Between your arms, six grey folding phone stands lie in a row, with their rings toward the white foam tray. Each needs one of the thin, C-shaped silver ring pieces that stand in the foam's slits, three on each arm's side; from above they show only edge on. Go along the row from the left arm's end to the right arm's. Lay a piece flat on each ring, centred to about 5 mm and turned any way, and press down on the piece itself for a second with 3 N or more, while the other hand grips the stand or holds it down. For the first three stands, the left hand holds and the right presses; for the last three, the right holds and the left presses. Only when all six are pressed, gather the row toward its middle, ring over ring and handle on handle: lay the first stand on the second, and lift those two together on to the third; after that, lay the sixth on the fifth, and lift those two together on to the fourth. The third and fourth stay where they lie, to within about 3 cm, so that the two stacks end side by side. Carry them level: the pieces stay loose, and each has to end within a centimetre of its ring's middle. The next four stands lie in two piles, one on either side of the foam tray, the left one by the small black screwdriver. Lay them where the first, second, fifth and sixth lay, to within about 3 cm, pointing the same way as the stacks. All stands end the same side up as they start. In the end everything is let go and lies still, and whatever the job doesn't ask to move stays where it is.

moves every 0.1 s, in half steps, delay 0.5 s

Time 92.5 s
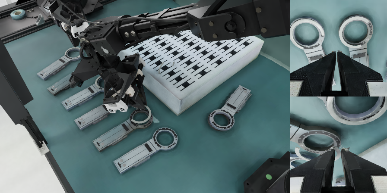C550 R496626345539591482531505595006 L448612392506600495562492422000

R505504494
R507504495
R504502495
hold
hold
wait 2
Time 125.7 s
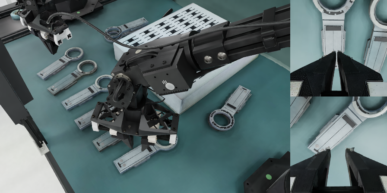C550 R494617315496600504595505470017 L432616388502600499580498441000

R507506511502516501500 L499504502
R504502511502506501500 L499504502
R504498511
R505498509
R505498509
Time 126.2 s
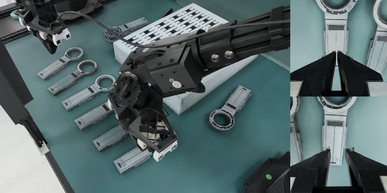C550 R497617316499600507559506420017 L431616388502600500580498441000

R504498508
R505498509
R503498510
R503498505
hold
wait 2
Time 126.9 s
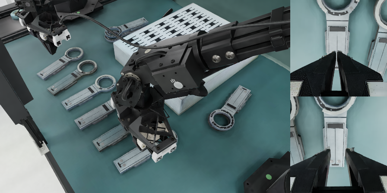C550 R497618317498600507556507417017 L431616389502600501580499441000

L500500500500500500540
L500500500500500500540
L500500500500500500539
L501500498500500500520
L500500500500500500507
hold
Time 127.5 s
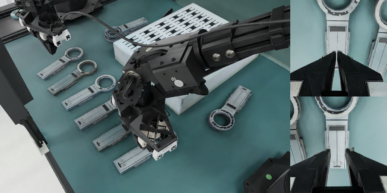C550 R498618317498600508555507417017 L431616389502600501580499441005

hold
hold
L500502500
L500506500
L502522501
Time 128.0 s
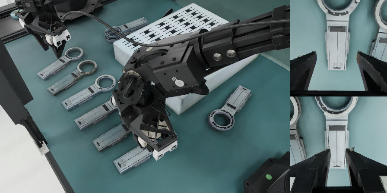C550 R498618317498600508555507417017 L431617389502600501580499441049

L502534501
L502546504
L502552507
L502544507
L503536505
L503524505
L502518504
L503508502
L503506505
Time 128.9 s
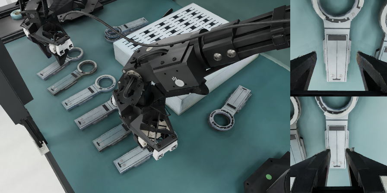C550 R498618317498600508555507417017 L431624389502600501580499440049

L503502505
L503502505
L502502504
L503502502
L503502502
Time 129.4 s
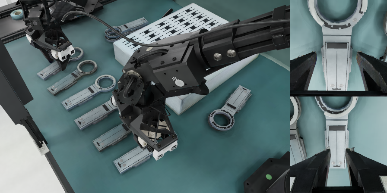C550 R498618317498600508555507417017 L431628389502600501580499440049

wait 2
L502500501500500500460
L500502503500500500460
L501500498500502500464
L500500500500500500469
L503500500500500500469
L500500500500500500469
L500498500
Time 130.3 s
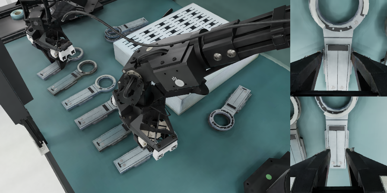C550 R498618317498600508555507417017 L431629389502600501580499440034

L500496500
L501486498
L504478498
L508468486
L514458473
L524460453494502501490
L533464442494502501490
L538476436494506501490
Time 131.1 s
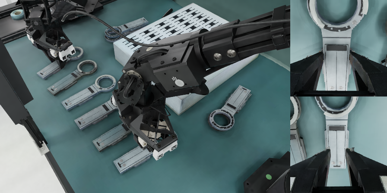C550 R498618317498600508555507417017 L431629390502600503580500440032

L541486435496508499490
L533494442496510499490
L528498451496510499490
L517502465497506500490
L511502473
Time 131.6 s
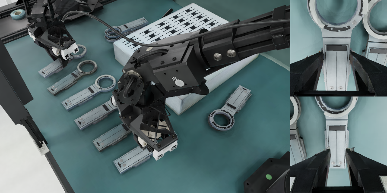C550 R498618317498600508555507417017 L436623385502600503579500439032

L503500480
L501498483
L500496484
L500494484
L500494484
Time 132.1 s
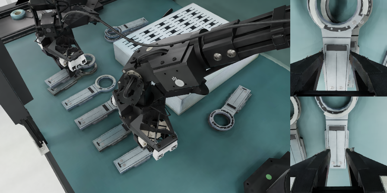C550 R498618317498600508555507417017 L442625377502600503575501434032

L498496486
L499494489
L498496493
L498496496
L500496497
hold
